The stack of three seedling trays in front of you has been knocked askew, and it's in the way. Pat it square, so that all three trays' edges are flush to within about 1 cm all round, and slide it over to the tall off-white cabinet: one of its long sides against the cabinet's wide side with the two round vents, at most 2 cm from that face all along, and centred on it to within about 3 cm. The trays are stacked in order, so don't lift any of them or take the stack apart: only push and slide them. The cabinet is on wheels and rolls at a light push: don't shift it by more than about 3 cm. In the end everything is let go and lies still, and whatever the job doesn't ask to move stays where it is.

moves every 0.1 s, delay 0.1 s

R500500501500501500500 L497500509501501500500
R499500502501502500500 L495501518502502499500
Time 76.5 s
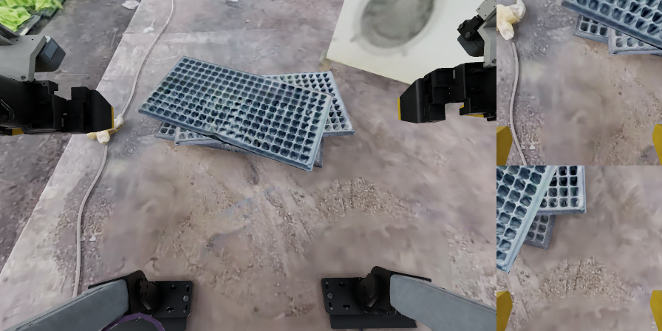C562 R577559309499588547600499503093 L430560306498589546600500503093

R499500503501504500500 L491501533503505499500
R499501505502506499500 L488498544506507499500
R499500506504509499500 L484494557510510499500
R499499505505511499500 L483492564513512499500
R499502504507512499500 L482498570514514499500
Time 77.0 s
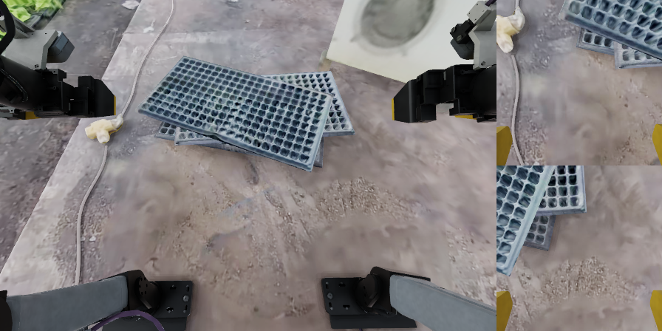C562 R576562310501589545600500498093 L424564321502589546600498499093

R499504503508513499500 L482505572514515499500
R499514504508513499500 L483515571514515499500
R500522508509513499500 L483521571514515499500
R501523510508512499500 L487517561514513499500
R502516511508511499500 L489511553514512500500
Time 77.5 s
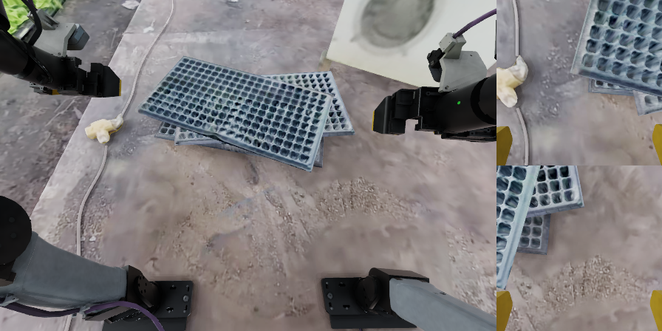C562 R574574309506589544599500487093 L416576345511585551599496486093

R502508513510509499500 L492504546513511500500
R501508511510508499500 L492502543513510500500
R500517510509509499500 L488512553513511499500
R499525511508511499500 L485523560512512498500
R499524511508511499500 L485525559511511498500
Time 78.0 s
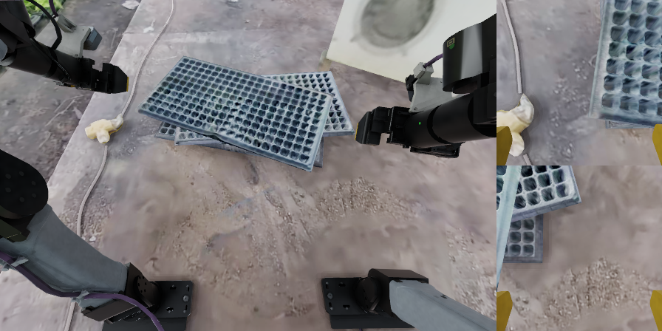C562 R573586311510589545598500478093 L411584362517580558597497476093

R500516512509510498500 L489521549510510498500
R502509513510509498500 L492513540510509498500
R502507512510509498500 L493505539511509498500
R501516510509509498500 L491515541510510498500
R500525510508509498500 L490528542509510497500
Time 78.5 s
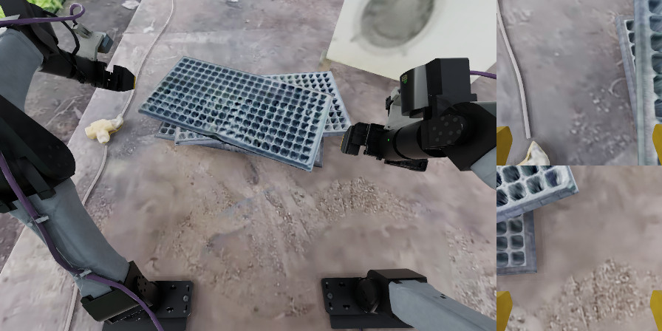C562 R572597313515588546595500470093 L406594378522575562595498468093

R501530509508508498500 L493539531506508497500
R502529511508507499500 L496543520504507497500
R503522512508505499500 L499531511504506498500
R503517513507503499500 L500523509505505498500
R502508512507503498500 L500518506504504498500
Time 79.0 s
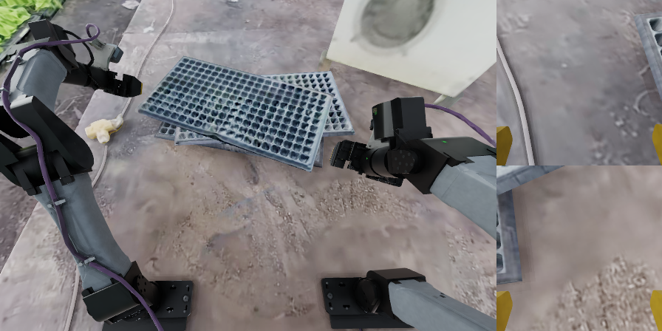C562 R572611312517587546594500466093 L404607386527573563593498463093

R502502511506502498500 L500515504503503498500
R502497509505502498500 L500510504503503499500
R502496507504502498500 L500506503503503499500
R502497505503502498500 L500504503502503498500
R502498504502502498500 L500504502502503498500
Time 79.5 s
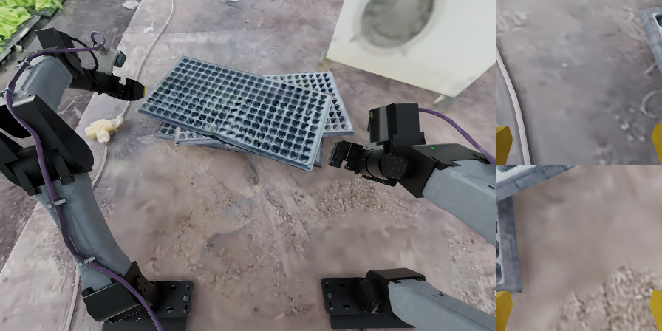C562 R572612314517585550594502465093 L404610386527572564593498463093

R502499503502502498500 L500504502502503498500
R502499503 L500504502502503498500
R502499502 L500504502502503498500
R502499502 L500504502502503498500
R502498502 L500504502502503498500
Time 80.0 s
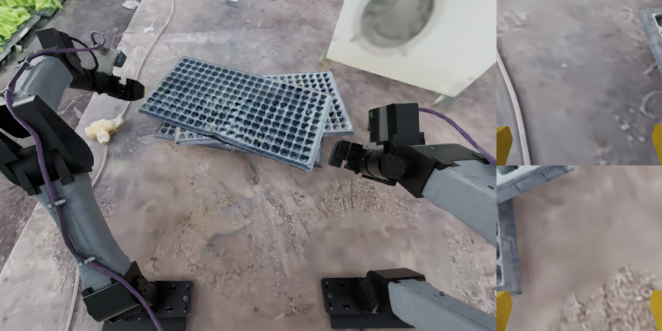C562 R572612314517585550594501465093 L404610386528572564593498462093

R502498502 L500505502
R502498503 L500504501
R502498503 L501502501
R502498503
R502498503
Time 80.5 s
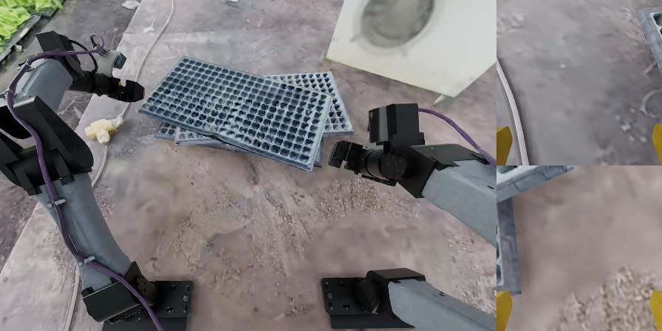C562 R572612314517585550594501465093 L404611386530571564592497461093

R502498503
R501498502
hold
hold
hold
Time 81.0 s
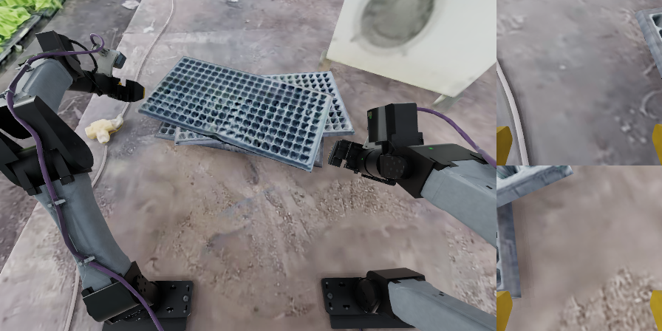C562 R572612315519584551593501464093 L404611387530570564592497460093

hold
R498496504 L505486500502499501500
R495491508502500501500 L509472500504499502500
R495491508 L509472499504499502500
R490490509501500501500 L512469495504498503500
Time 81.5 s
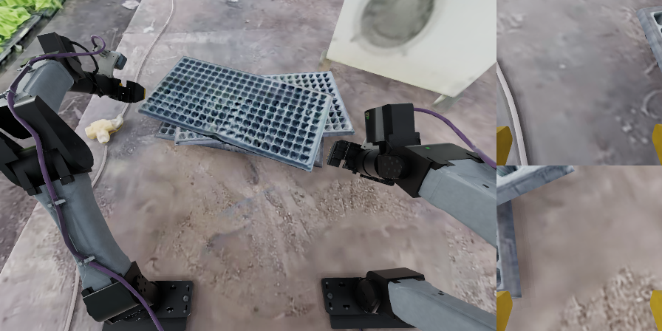C562 R571613315519584550593500464093 L404613386530571564592497460093

R485490509500501500500 L518466494504497504500
R480490510501500501500 L525463493504498503500
R480491509501500502500 L527462495505499502500
R480488510502498505500 L533466494503502498500
R476485513504495509500 L540472491500505494500
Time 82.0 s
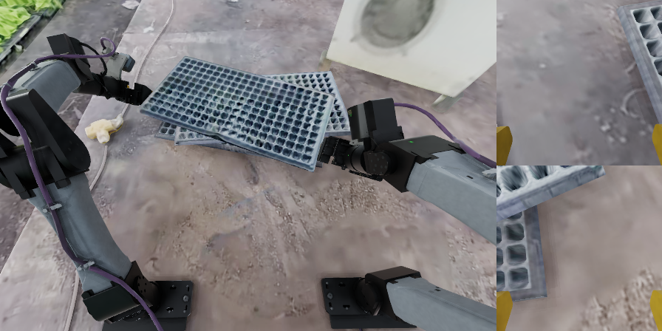C562 R566612317519584551593500464093 L410611384529571564591499460093

R476485514505494510500 L540475491498506493500
R476484516506492510500 L542475490498506493500
R476484519506491511500 L544475489498506492500
R479483526507488511500 L545476485498505492500
R482482533508486512500 L547476481498503492500
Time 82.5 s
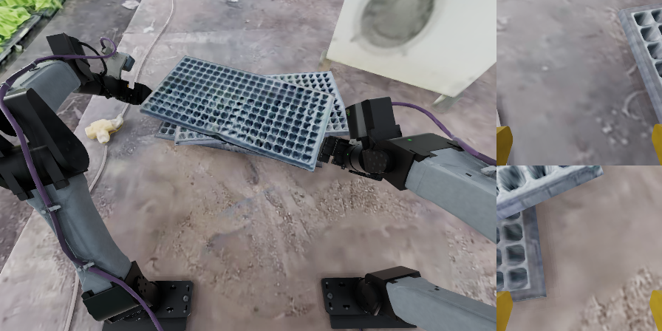C562 R566612318520584550593500464093 L410611384529570565591500460093

R490483541508483512500 L550476475498500492500
R494483549509480512500 L553476472498498492500
R497483556510478511500 L557477469498496492500
R497482559511475511500 L559478469499496492500
R495482561511474511500 L560479469499495492500
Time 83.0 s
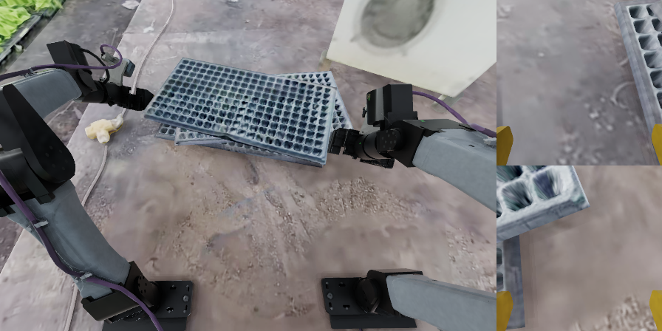C562 R576613327515587548596498472092 L413611376521570568595501470092

R493482561511472512500 L561480469499495491500
R489485557509472513500 L561480469500495491500
R486488552507471514500 L561481469500496490500
R483490550506471515500 L560480470501496490500
R480490546505472515500 L559480473502497490500
